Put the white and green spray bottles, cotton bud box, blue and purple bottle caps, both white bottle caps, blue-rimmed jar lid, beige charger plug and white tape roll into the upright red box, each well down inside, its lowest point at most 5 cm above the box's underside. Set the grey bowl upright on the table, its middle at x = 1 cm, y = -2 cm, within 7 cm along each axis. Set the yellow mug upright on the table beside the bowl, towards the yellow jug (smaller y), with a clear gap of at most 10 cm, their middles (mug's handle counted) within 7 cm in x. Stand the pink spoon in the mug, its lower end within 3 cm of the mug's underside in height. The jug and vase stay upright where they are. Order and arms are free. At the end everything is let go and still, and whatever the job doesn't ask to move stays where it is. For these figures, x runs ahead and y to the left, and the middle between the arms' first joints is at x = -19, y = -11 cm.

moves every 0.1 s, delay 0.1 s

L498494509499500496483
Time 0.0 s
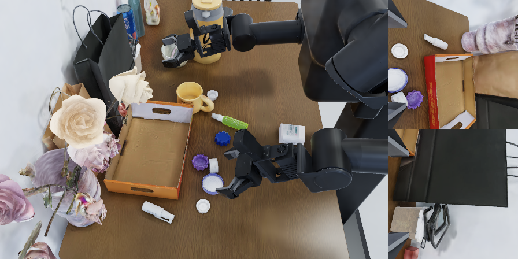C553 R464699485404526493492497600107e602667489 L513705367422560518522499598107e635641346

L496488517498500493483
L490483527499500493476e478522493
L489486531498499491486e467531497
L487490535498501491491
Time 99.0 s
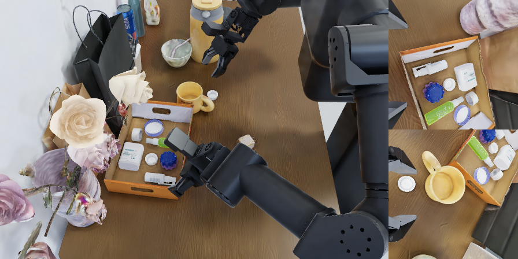C553 R512714477455587479451496587067e608653517 L488714369445578529543497590106e572635299

R515531497505493487500 L523497468499506501500
R514531496504493486500 L524498468499506501500
R506518498502496492500 L522497468500506502500
R499504499 L524498469500506501500
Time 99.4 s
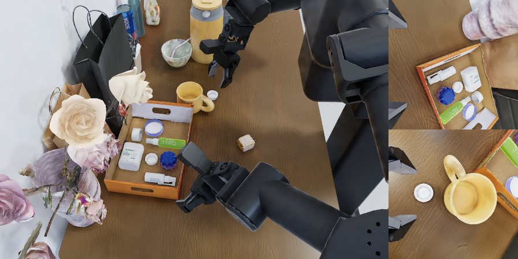C553 R518725476471594481444500583067e601654519 L494711359444576533549498587106e573619291

L524498468499506500500
Re497497506 L524498468499506500500
Re497496506 L523499470500506500500
R499500503 L521499474500505500500
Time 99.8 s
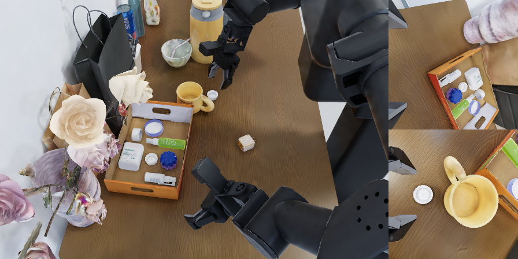C553 R518725476472594481443500582067e599654520 L501708346444573539556498583106e565599288

L516498479499504500500
L511500488
L508499491500502500500
L507498492
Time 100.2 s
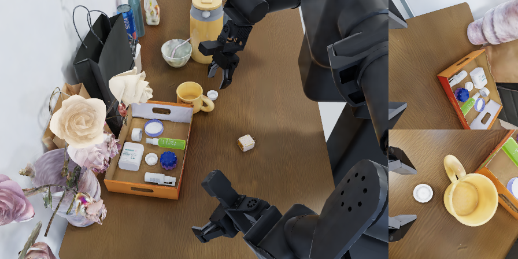C553 R517725476472594481443500582067e599653521 L505707340444572541559499581106e561592288

L508499490500502501500
L507498493
L506499494e493495502
Re496496506 L505498495501502500500
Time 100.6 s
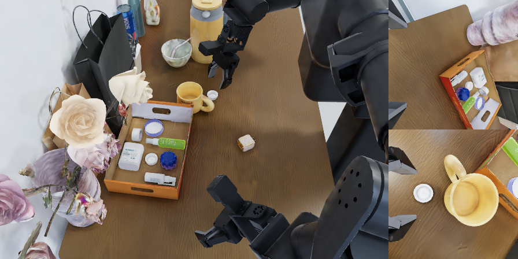C553 R518725476472594481443500582067e599653521 L507705337444571542560500580106e560590289

Re496496507 L505499494
R498500502 L506500493
L505500496
L504500499
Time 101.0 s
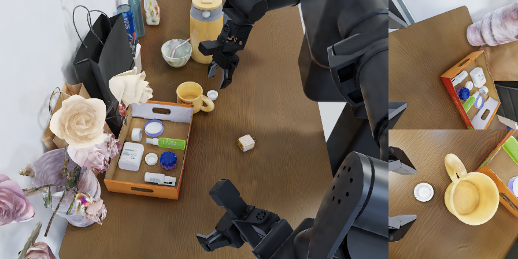C553 R517726476472594481443500582067e598652522 L508705335444571543561500579106e559589289

L503500500
L502500501
L502500501
L502500501
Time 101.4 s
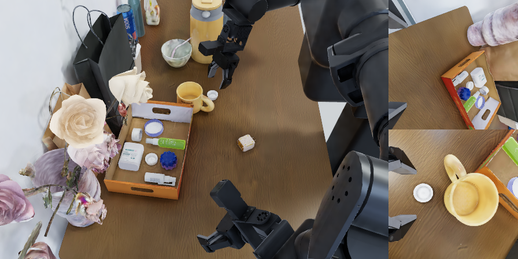C553 R517726476472594481443500582067e598652522 L508705334444571543561500579106e559588289

L502500501
hold
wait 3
R498507497
R496515494
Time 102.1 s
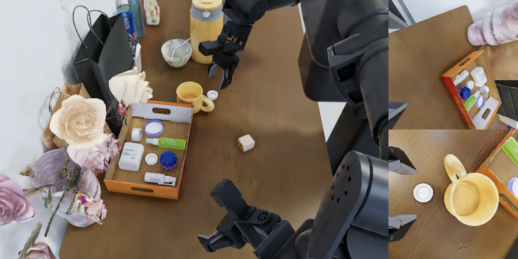C553 R517726476472594481443500582067e597653522 L509705335445571543561499579106e558588289

R495519492
R495517493
R496514495
R498508497
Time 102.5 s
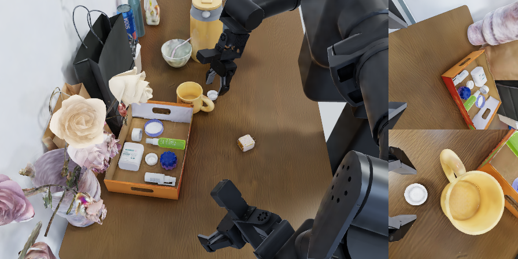C553 R515733473472594481443500582067e595654520 L509705335445571543561499579106e558588289

R498507498
R497507498
R498507498
R498507498e495500502
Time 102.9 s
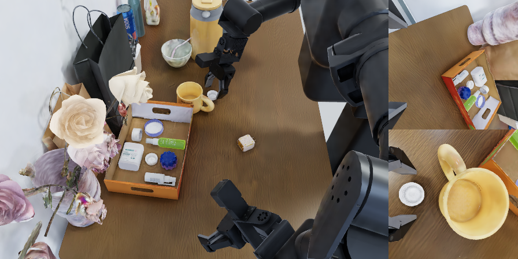C553 R514736473472594481443500582067e594655520 L509705335445571543561499579106e558588289

R498507498e494500502
R497507499
R498505499
R499502499500500500460
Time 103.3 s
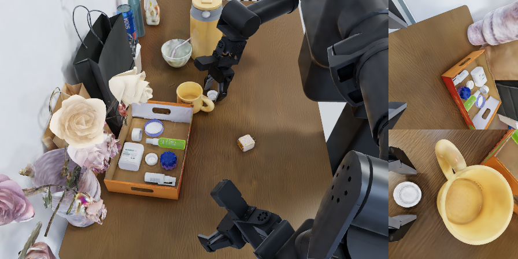C553 R514739472472594481443500582067e592655520 L509705335445571543561499579106e558588289

R500500499500500500460
R500500499500500500465
R500500499500500500481
R500500499500500500481
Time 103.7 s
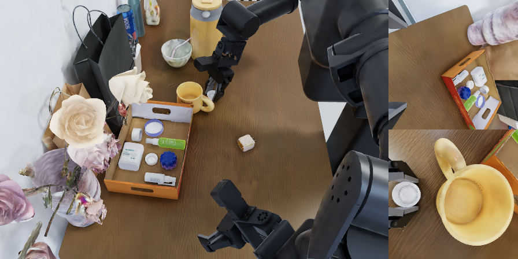C553 R514739472472594481443500582040e592655520 L509705335445571543561499579106e558588289

R500500500500500500481
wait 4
R502481501
R504462502500499500490
R499449503
R497447503500499502490
